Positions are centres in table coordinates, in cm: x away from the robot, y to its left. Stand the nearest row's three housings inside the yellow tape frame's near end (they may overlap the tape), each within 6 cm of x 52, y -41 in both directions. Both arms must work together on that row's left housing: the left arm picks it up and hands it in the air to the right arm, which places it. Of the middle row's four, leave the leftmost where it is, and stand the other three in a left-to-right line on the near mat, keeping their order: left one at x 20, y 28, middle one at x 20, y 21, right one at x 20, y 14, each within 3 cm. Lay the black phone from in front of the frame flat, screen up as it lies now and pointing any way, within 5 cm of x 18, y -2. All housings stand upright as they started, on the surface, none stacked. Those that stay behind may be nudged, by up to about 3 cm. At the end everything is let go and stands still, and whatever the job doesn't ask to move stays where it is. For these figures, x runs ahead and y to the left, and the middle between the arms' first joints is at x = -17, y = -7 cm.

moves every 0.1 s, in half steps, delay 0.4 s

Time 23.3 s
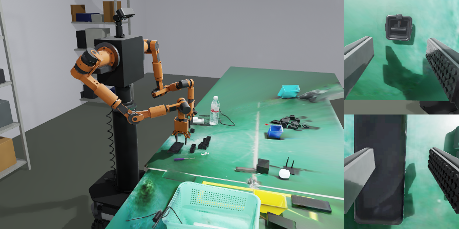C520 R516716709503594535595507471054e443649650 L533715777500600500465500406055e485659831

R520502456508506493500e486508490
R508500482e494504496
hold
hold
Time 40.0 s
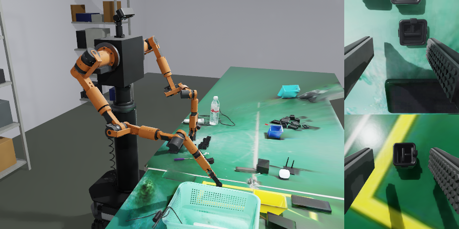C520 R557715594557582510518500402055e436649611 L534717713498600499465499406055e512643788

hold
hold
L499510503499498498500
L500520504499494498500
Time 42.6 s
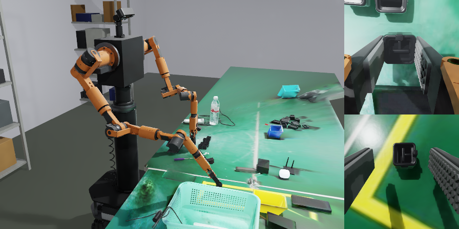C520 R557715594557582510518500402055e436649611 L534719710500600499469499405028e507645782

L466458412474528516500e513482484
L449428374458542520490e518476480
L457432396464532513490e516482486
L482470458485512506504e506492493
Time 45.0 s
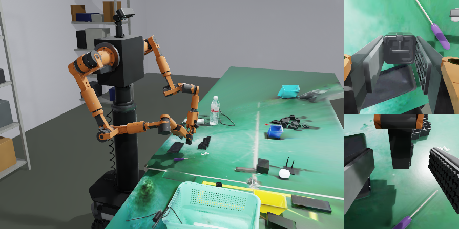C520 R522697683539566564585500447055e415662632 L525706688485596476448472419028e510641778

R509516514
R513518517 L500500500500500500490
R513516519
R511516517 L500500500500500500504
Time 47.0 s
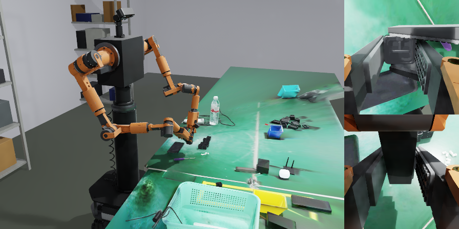C520 R527704690540566564585500447026e418662636 L526706689486596477449473419029e510641779

L503488503
L503486503
L503490503
R495492493 L501484504
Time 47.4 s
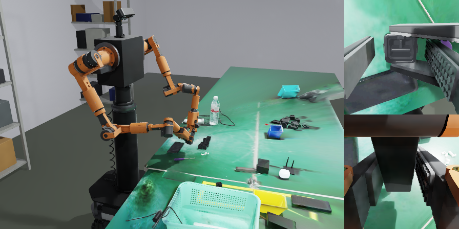C520 R527704690540566564585499447026e418662636 L526706689486596477449473418053e510641779

R491484486 L502476506
R490484484 L505472507
R489484483 L505474507e517488506
R494492489 L504486505e513490506
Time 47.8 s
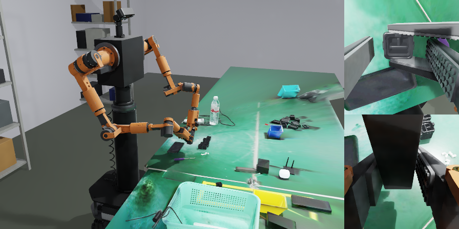C520 R527703690540566564585500448027e418662636 L526703689486596477449473419054e511640779

L503496501
hold
hold
R504502494500504500500e498500501
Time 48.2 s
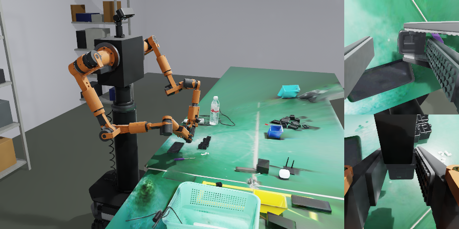C520 R526700687540566564585499447027e417662634 L527698690486596476449472419054e513639780

R520508480500512500500e496502501
R538516458501524502500e494502500
R552526434503538501500e488504502
R563528411501546497500e482504504
R566532390501552497500e482504504
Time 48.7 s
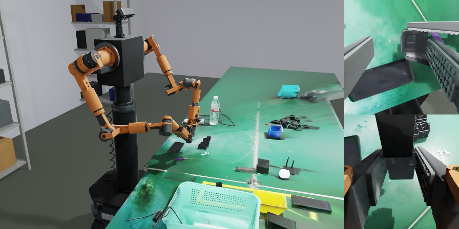C520 R526700686541566563584500446027e416662634 L528697690486596476449472418054e514638780

R562534375501556497500e482504502
R554532358502560495500e478504504
R543528346501562491500e476504505
R527524341500558489500e474504505
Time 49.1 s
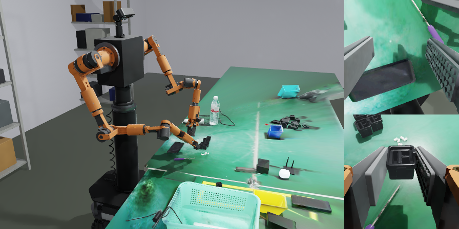C520 R539705670559565548563500423027e414663635 L528697690486596476449473418054e514638780

R514518341499554485500e476504505
R501512346498552484500e476504505
R489504361498548484500e478504504
R483498378496540484500e482502502
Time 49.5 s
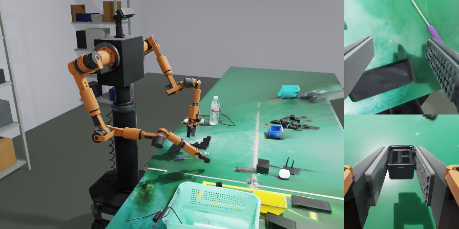C520 R550711638578560518522500403027e409664636 L528697690486596476449473418054e514638780

R479494397497532486500e484502504
R478494418498526488500e486502503
R482494440497518491500e490502502
R488496468498510494500e494500500
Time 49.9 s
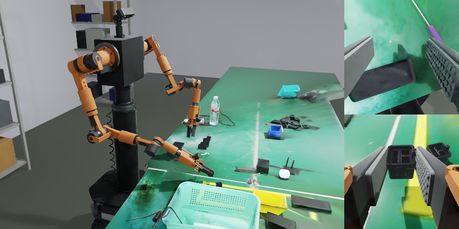C520 R551712606585550486484499401027e404665636 L528697690486596476449473418054e514638780

R496498489e496500501
hold
hold
hold
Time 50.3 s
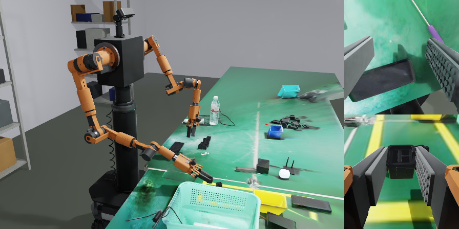C520 R547711590585543470467500406027e402665637 L528697690486596476449473418054e514638780

hold
R500514500
R500524500
R500526500
R500526500
R500524500
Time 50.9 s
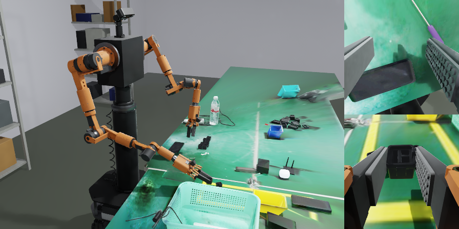C520 R546712589585542469466500406027e402665637 L528697690486596476449473418054e514638780

R500520500
R500510500
R499508498
R502512499
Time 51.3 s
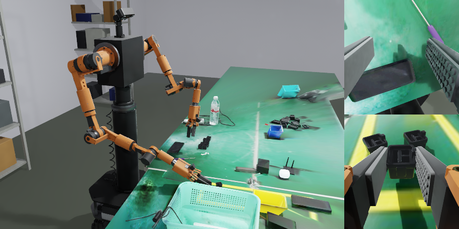C520 R546719589585543469466500406027e402665634 L528697690486596476449473418054e514638780

R500508500500500500516
R500502500500500500516
R500500500500500500512
hold
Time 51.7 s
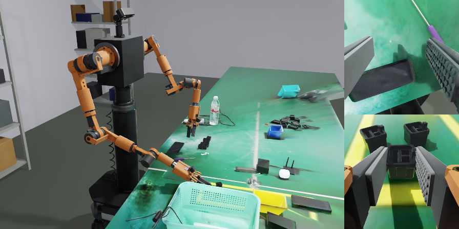C520 R546721589585542469466500406027e402665633 L528697690486596476449473418054e514638780

R496488501
R492478503
R494478502
R492480503500500500516
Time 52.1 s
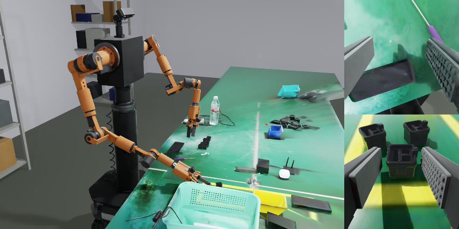C520 R546721589585542469466500406040e402665633 L528697690486596476449473418054e514638780

R492476503500500500516
R492478503500500500512
R497490503
hold
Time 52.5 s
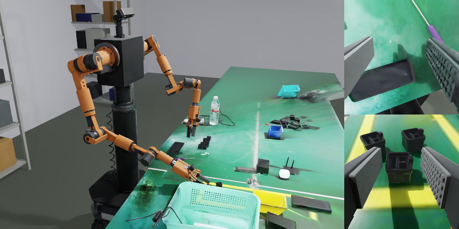C520 R545717588585542469466499406044e400665634 L528697690486596476449473418054e514638780

hold
hold
R498484505e495500504
R491448510502498499500e487500522
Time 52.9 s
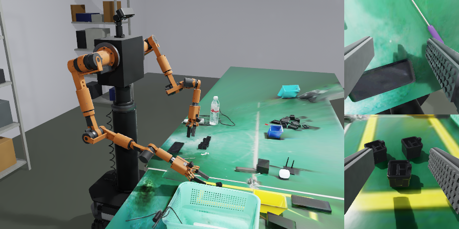C520 R544714589585542469466500406054e399665637 L528697690486596476449473418054e514638780

R481424507e482500537
R478444504500502500500e484500532
R488478502e492500514
hold
hold
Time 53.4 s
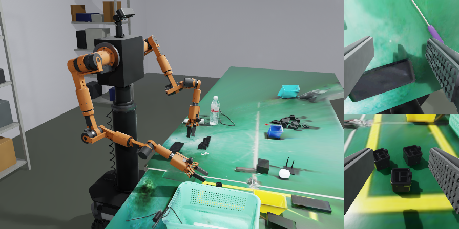C520 R542706590585542469467500406054e398665639 L528697690486596476449473418054e514638780

hold
hold
L511514513503494497500e500502506
L532546541515482488500e499510520
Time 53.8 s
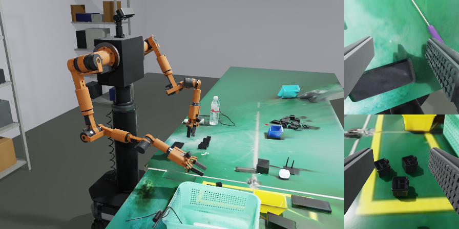C520 R540700590585541469466499406054e396665642 L528697690486596476449473418054e514638780

L554574572523470476500e498516529
L561580584525468469500e495520538
L554568576519472472500e496518536
L536542551511482479500e496512525
L514514520505494492500e500504511
L503502503
